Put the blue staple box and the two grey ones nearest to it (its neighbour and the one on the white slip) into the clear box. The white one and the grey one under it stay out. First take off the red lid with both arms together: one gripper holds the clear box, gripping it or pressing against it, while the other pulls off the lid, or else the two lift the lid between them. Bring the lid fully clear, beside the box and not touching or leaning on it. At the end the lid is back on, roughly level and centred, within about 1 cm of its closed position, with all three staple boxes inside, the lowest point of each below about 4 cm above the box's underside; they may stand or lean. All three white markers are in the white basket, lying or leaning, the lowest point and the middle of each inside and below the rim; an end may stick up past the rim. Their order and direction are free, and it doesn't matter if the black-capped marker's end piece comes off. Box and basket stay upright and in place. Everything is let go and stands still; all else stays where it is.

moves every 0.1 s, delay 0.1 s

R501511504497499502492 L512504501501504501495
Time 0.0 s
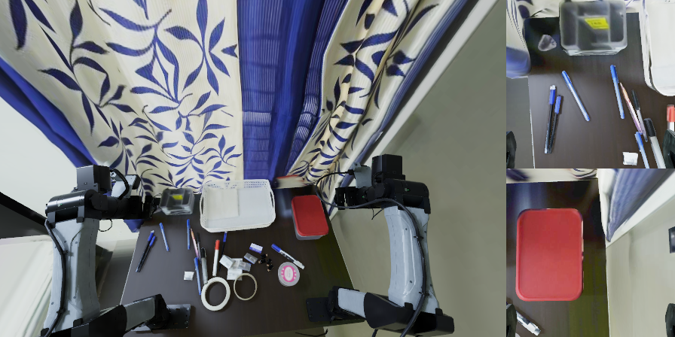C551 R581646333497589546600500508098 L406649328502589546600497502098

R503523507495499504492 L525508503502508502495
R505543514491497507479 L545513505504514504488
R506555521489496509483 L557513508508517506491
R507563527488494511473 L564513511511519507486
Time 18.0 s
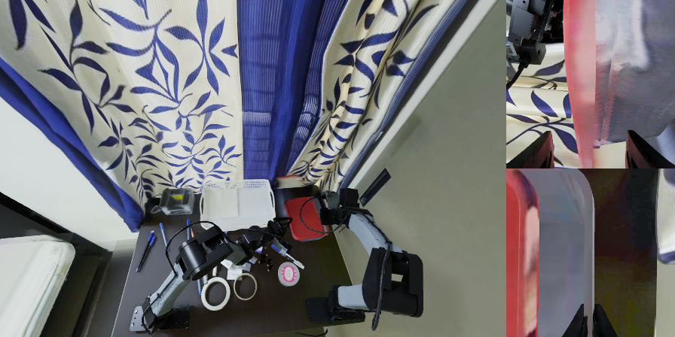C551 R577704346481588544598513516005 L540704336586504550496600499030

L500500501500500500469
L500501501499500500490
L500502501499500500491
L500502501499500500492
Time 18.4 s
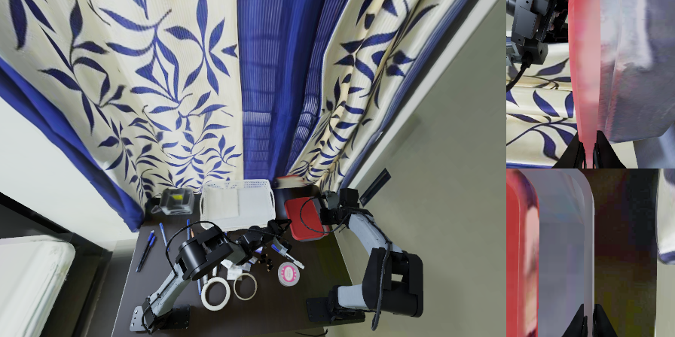C551 R577705346481588544598513516005 L540703336586503550497600499009

L500501501499500500492
L500490500
L500479500
L495467500
L489456499
L476450500
L465451503
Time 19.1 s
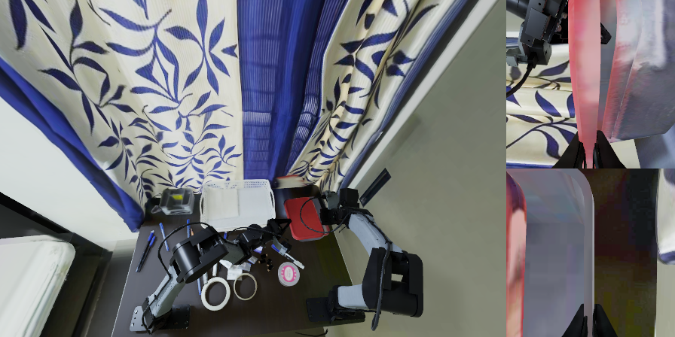C551 R577705346481588544598513516005 L538697334587506549495600497009

L446464512502501498492
L435477517
R500501500499500500516 L427483518502503499492
R500500500500500500516 L426480516503504497492
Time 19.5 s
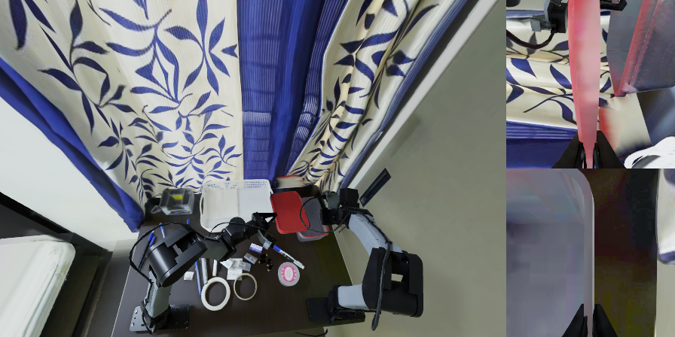C551 R577705346481588544598513516007 L516694340585509552493600494009

R500494500500500500513 L428474512505506495492
R502479509505500499500 L429471510507507494492
R503462514508500499500 L430473509507508495492
R503448517510500498500 L430475508506509496492
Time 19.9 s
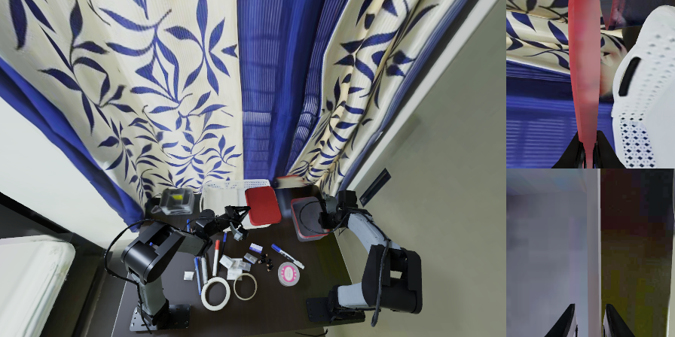C551 R576708341479592534598517515020 L489692347585508553495600492009

R500440517511501498500 L434477506506509497492
R496439513510501498500 L437480504506510498492
R474454501506506497514 L452483499505510499492
R455468492502511496514 L465485497505510499492
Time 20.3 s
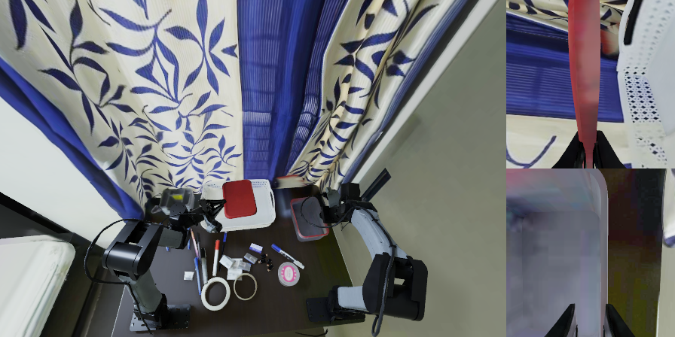C551 R573695342479591537597516516026 L465690353585505552498600494009

R439480483500515495521 L485485495505508499492
R439487481500521495514 L497486495505507500492
R443495481499526495521 L502488496504505500492
R445499484500529495514 L502489499503503500492
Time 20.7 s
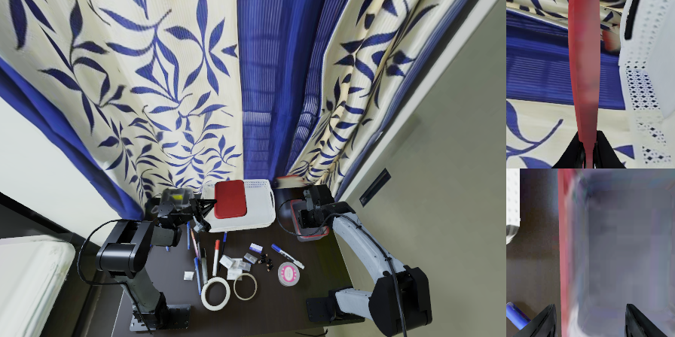C551 R547694332485595529599512512052 L461689351588503547499600495009

R445505487501529495511 L501489500503502500492
R443507492502529496500 L501490501503501500492
R440510495505529498505 L500491501
R438512497506528499500 L500493501
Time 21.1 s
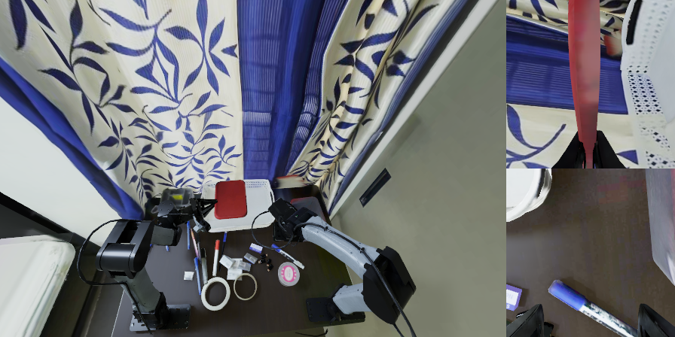C551 R527702320500598520600501495064 L461688351589503545499600497009

R439514497506526501505 L500494501
R439514498506525501500 L500497500
R449508502507522503500
R458504505507518503500
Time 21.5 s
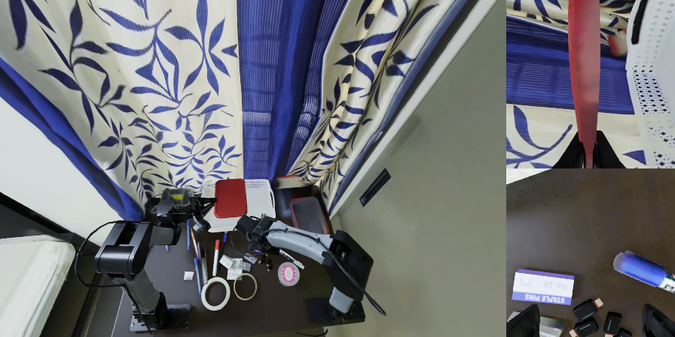C551 R507711313508598517597496478068 L461686351589502545499600498009

R476496510507513504500
R487490513508509504500
R492488514508506503500
R493488514508504503500
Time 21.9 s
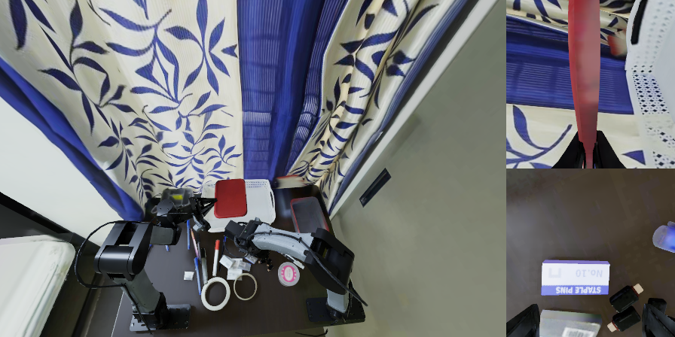C551 R504713312510598516595496469068 L461686351589502545499600498009

R492488514508503503500
R492488514508502503500
R492489513507501503500
R494492510505501503500
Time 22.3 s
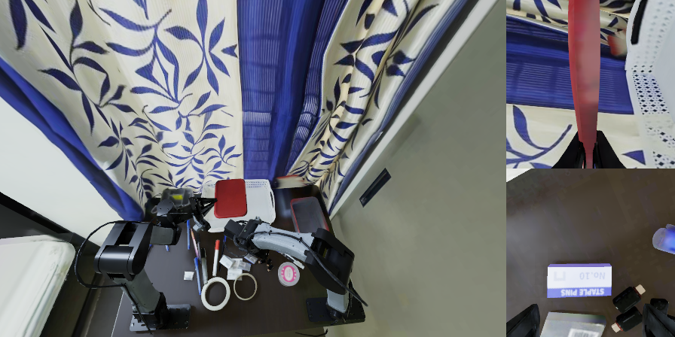C551 R503711314509598519594498467068 L461686351589502545499600498009

R496495506503500502500
R497496504
R497496503
R498497502
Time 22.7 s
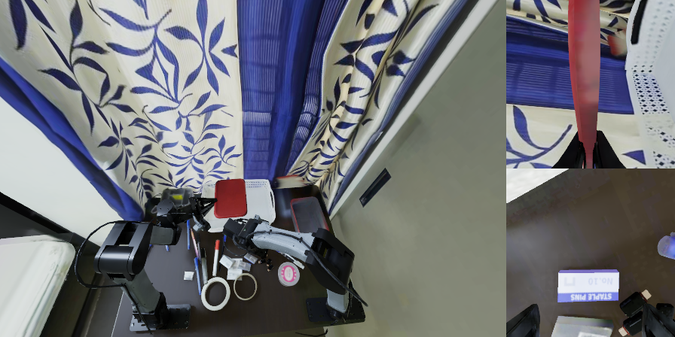C551 R502711315509597522594499467068 L461686351589502545499600498009

R499498501
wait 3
R501510500500499501500
R502522500500497501500
R503531499
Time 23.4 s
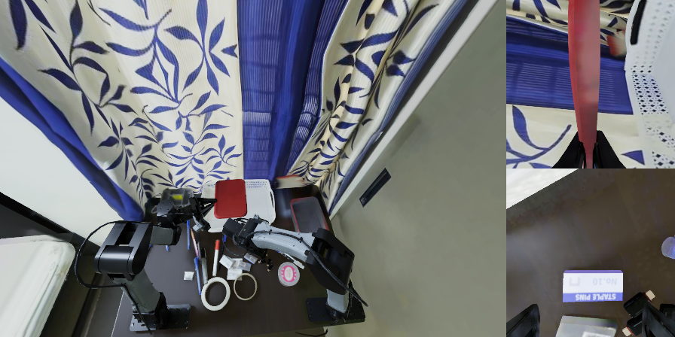C551 R501712315507597523594501467068 L461686351589502545499600498009

R503536499
R501527500
R501522500
R503517498498500498500
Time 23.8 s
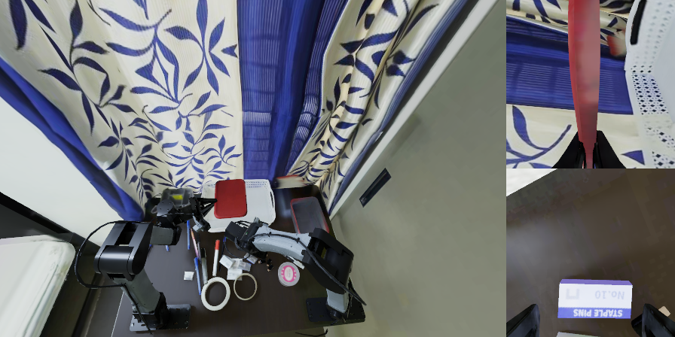C551 R501717315504597524595503469068 L461686351589502545499600498009

R505516497497500497500
R507516496497500496500
R508516495497500496500
R508514496497500496500
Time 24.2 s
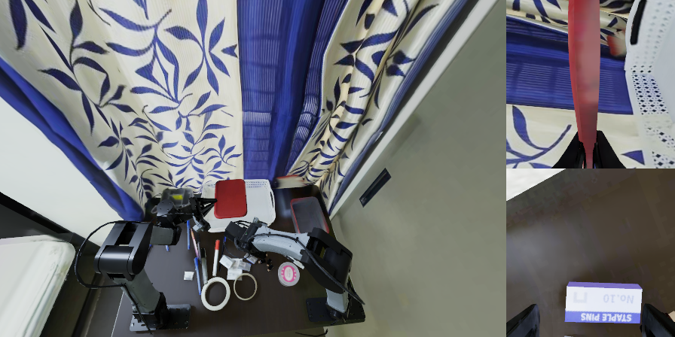C551 R501719315505597524595503469068 L461686351589502545499600498009

R505508497498500497500
R501502499
hold
hold
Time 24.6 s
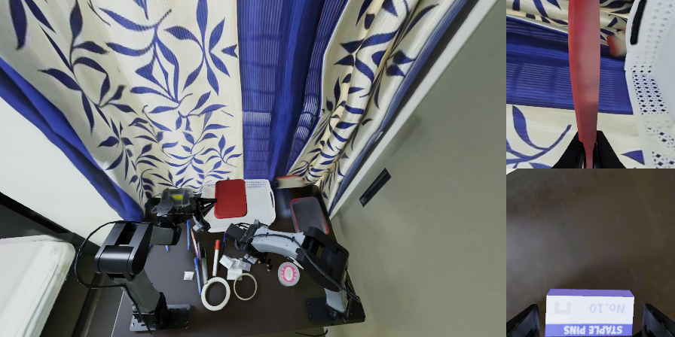C551 R502721315507597522595500469068 L461686351589502545499600498009

hold
hold
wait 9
R500500500500500500464
R501500500500500500464
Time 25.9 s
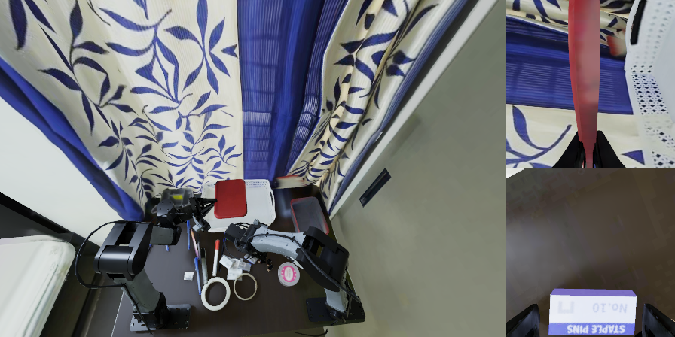C551 R502721315507597523595500469052 L461686351589502545499600498009

R501500500500500500480
R500500500500500500482
R500500500500500500482
R500500500500500500482
R501488500
R501477500
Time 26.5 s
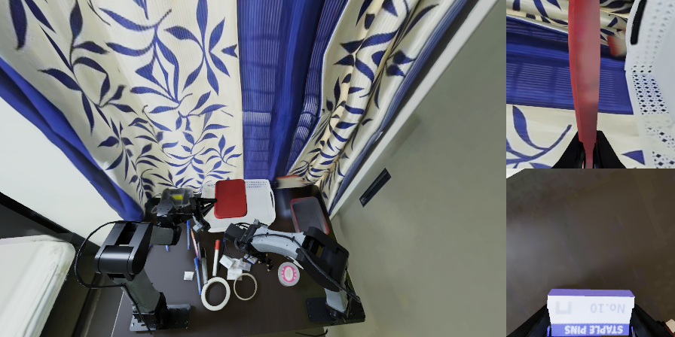C551 R502721315507597522595500469051 L461686351589502545499600498009

R510462505500498500490
R519451511501496501490
R539447520502493501490
R552449526503490501490
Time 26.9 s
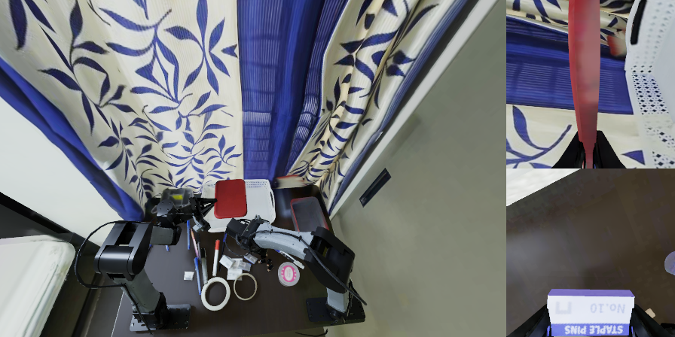C551 R506710319506597523596501471051 L461686351589502545499600498009

R561456528503486499490
R565465525502483497490
R564474525501481496490
R562478526501480497490
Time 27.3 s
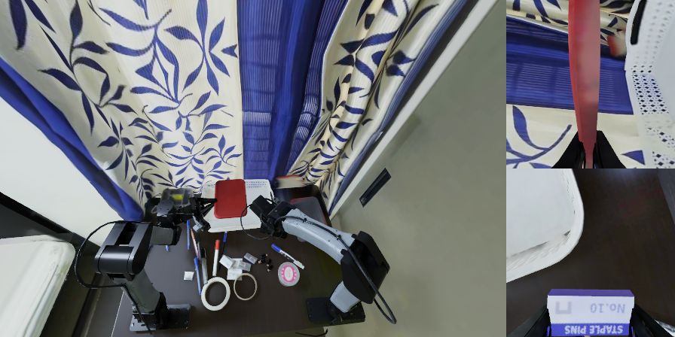C551 R526696331504596528598502478051 L461686351589502545499600498009

R562484528502478498490
R561488528502477499490
R556493528503477500490
R549495530505477500490
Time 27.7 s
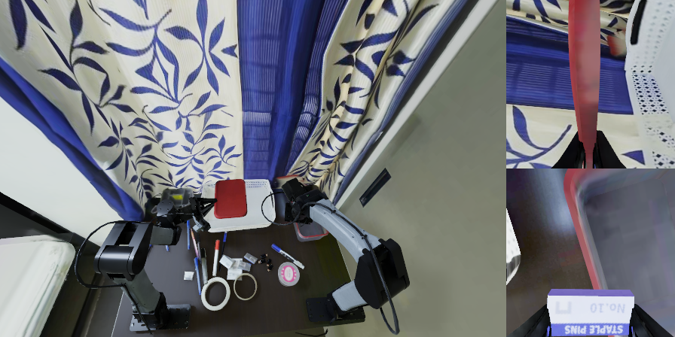C551 R549693341503596527600500491051 L461686351589502545499600498009

R535495526506479501490
R525496522506482501490
R509496516505486502490
R499497512504490502490
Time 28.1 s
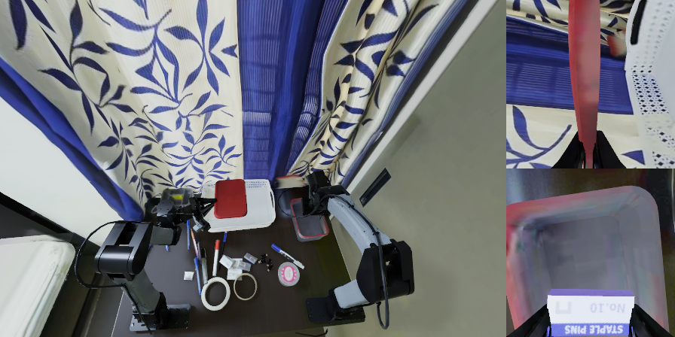C551 R562692347500596529600499504051 L461686351589502545499600498009

R494497510504493502490
R495496509504496503490
R495496509504498503490
R495496509504498503490
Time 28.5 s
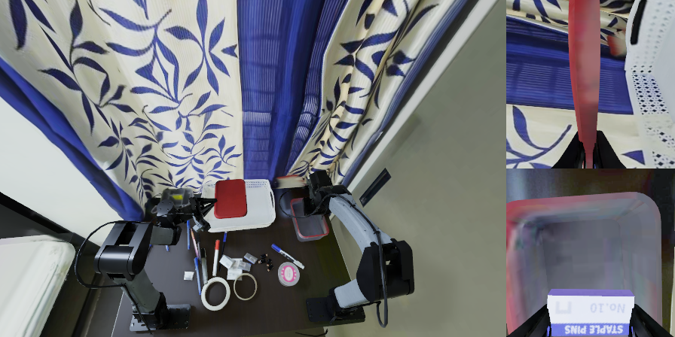C551 R561693347498596529600500509051 L461686351589502545499600498009

R496496508504499502490
R498497506503500501490
R499497504
R500498502
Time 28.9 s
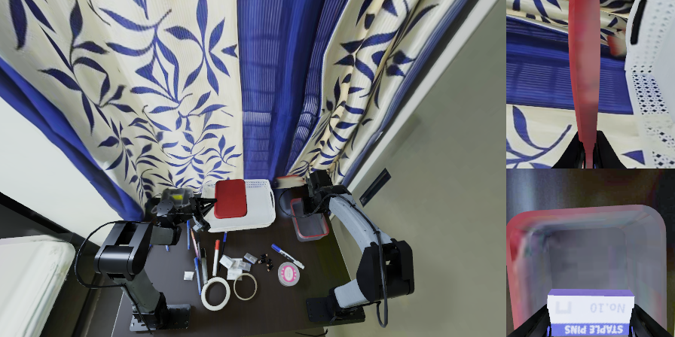C551 R560692349496595532599501510051 L461686351589502545499600498009

hold
hold
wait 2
R499503506496497500490
R497507513491493499490
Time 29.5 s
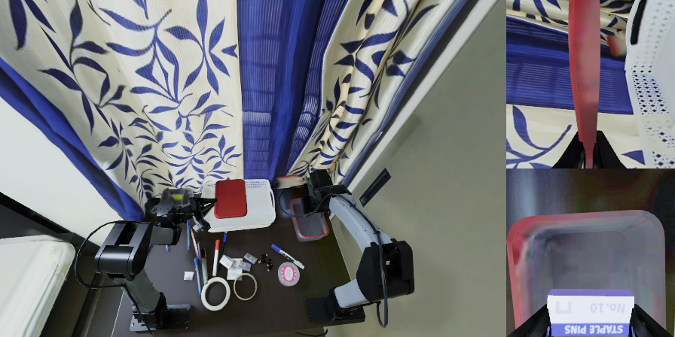C551 R560691350496595532599501510051 L461686351589502545499600498009

R497523513491493499490
R499540505491494499490
R501552493493497500490
R502556494496498500490
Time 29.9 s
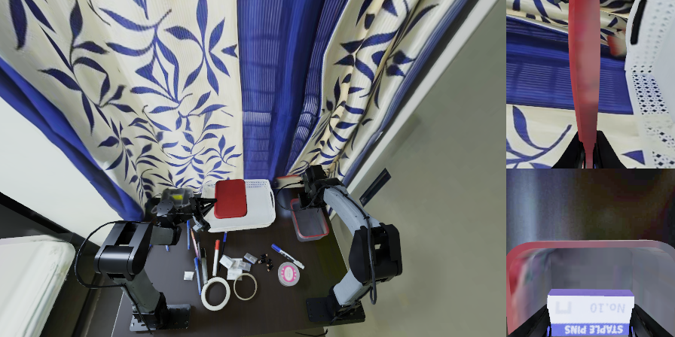C551 R559700355495597525599501516051 L461686351589502545499600498009

R502550496
R501541501
R501531503
R501527502
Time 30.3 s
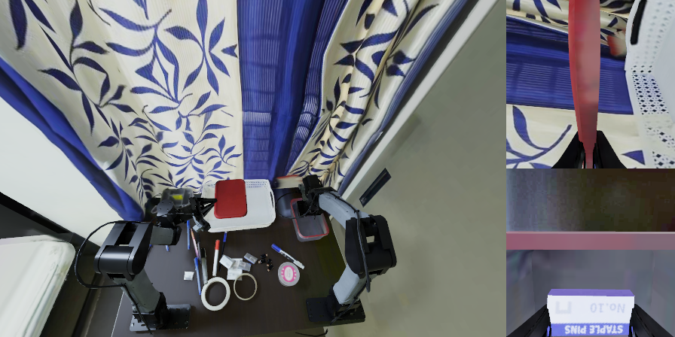C551 R559713354495597523599501516051 L461686351589502545499600498009

R501520499
R501514497
R502509495499500500514
R502508494498500500510
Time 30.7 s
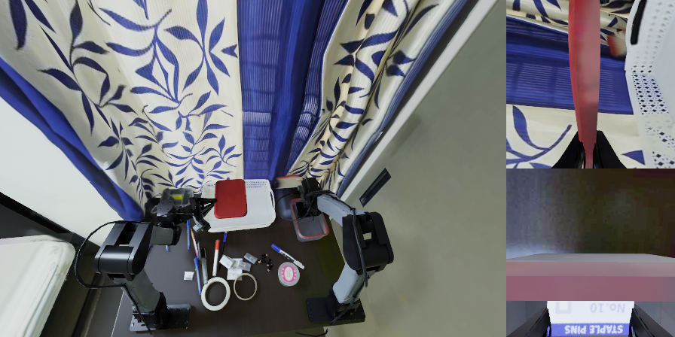C551 R559716355494597526599501516052 L461686351589502545499600498009

R502508492497500500508
R502505495
R501504496
R500503497
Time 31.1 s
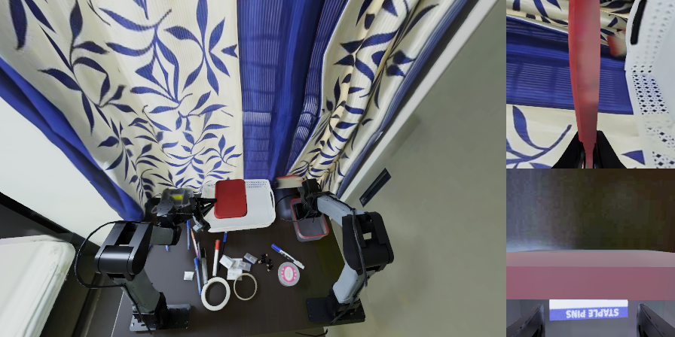C551 R559718354494597524599502516061 L461686351589502545499600498009

R500489497
R500477498
R500454499
R499431503
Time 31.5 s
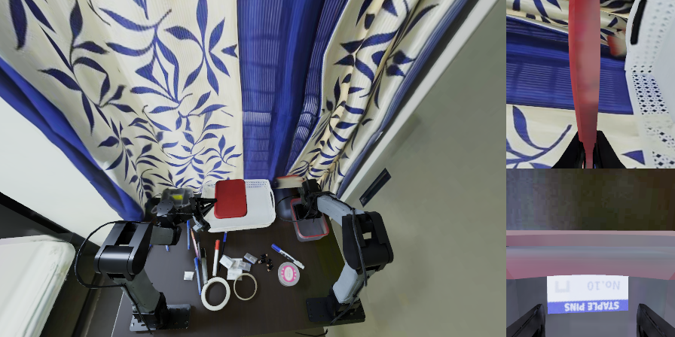C551 R559716353495598520599502516061 L461686351589502545499600498009

R493418498503501500500
R486417488502503500500
R469447466498508500500
R452475452495512500500
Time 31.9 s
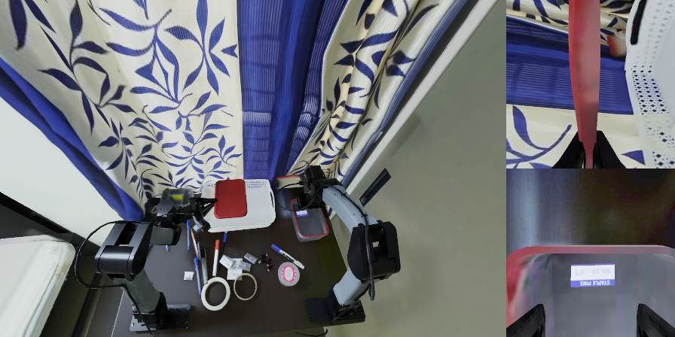C551 R555693355493596526599503515061 L461686351589502545499600498009

R443498443493517500500
R445506445494523499500
R449509450496529499504
R451509455498533499500
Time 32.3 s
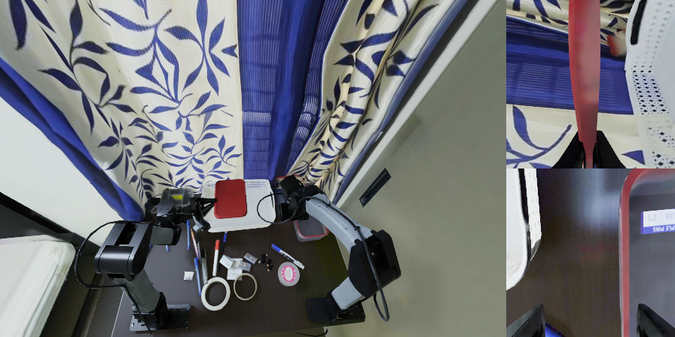C551 R534696336496598518600503506062 L461686351589502545499600498009

R452512457499536499500
R453517457498537499500
R453521457497537498500
R452519459498537498500
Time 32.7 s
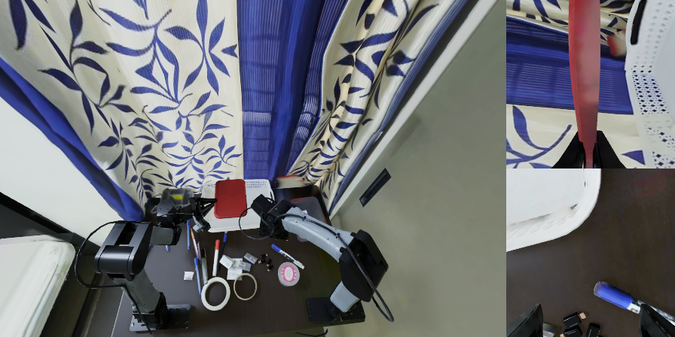C551 R515703320501599514598502480064 L461686351589502545499600498009

R452514464500536499500
R452510467501534500500
R464506474501530500500
R473504479501525499500
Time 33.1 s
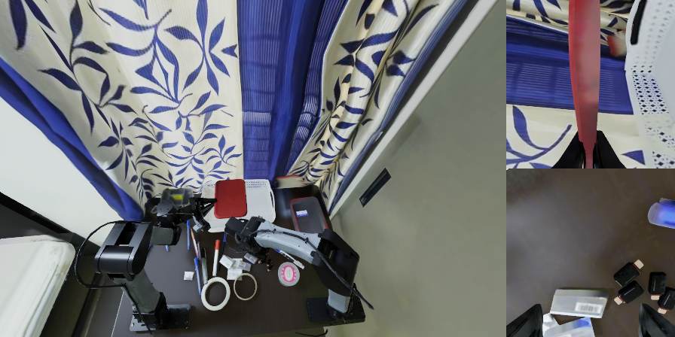C551 R498709308504599511589501454064 L461686351589502545499600498009

R488499488501518499500
R497496494501512498500
R502494497501507498500
R502493498501504498500
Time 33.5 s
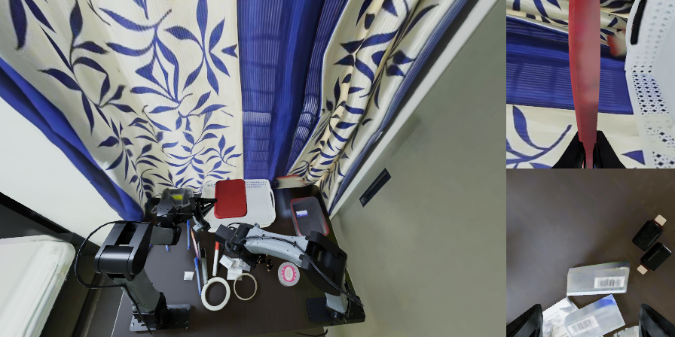C551 R495711305505599511582502443064 L461686351589502545499600498009

R502493498501502498500
R502493498
R502494498
R502496499
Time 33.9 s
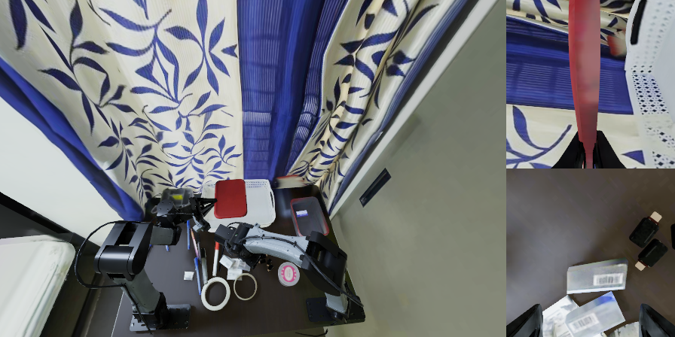C551 R495710305506599510581501441064 L461686351589502545499600498009

R503498500
R502499501
R501499502
hold
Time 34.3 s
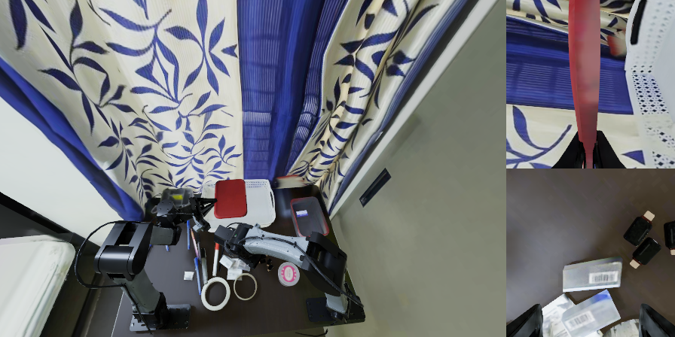C551 R495709304507599511581501441064 L461686351589502545499600498009

hold
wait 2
R501507501
R502516503
R502523503
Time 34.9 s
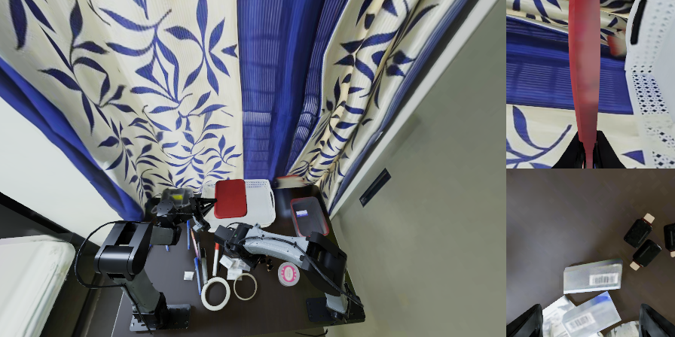C551 R495710305507599512581501441064 L461686351589502545499600498009

R503529503
R501530503
R500530503
R500522503
